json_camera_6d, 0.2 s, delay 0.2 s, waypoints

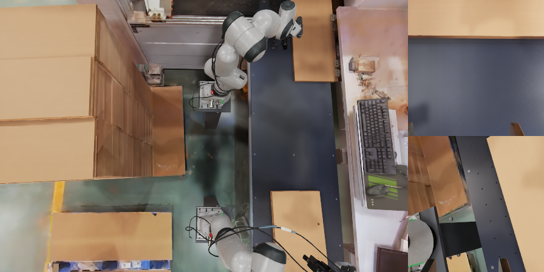R 533 623 1087, -44 -24 87, 80 33 50, 57. L 533 -618 1419, 30 15 94, -2 99 -15, 81. Camera 1513, 0 -15 -99
{"right": {"position": [0.533, 0.623, 1.087], "rotation": [0.408, -0.912, -0.050, 0.802, 0.331, 0.497], "gripper": 0.057}, "left": {"position": [0.533, -0.618, 1.419], "rotation": [0.955, -0.030, -0.295, -0.016, 0.988, -0.151], "gripper": 0.081}}

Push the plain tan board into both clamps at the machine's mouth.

{"right": {"position": [0.533, 0.623, 1.087], "rotation": [0.408, -0.912, -0.050, 0.804, 0.333, 0.494], "gripper": 0.057}, "left": {"position": [0.530, -0.618, 1.415], "rotation": [0.954, -0.031, -0.299, -0.016, 0.988, -0.155], "gripper": 0.080}}
